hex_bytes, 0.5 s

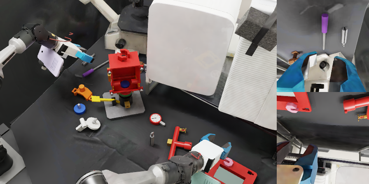R 275 973 567, 49 62 61, -83 10 55, 41. L -216 1011 1017, 44 81 38, -69 3 72, 34. Camera 1119, 0 78 63, 100 0 0

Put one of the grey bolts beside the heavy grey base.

7FE8027F78018027F8B0379C9E297F6F18826BBBD3
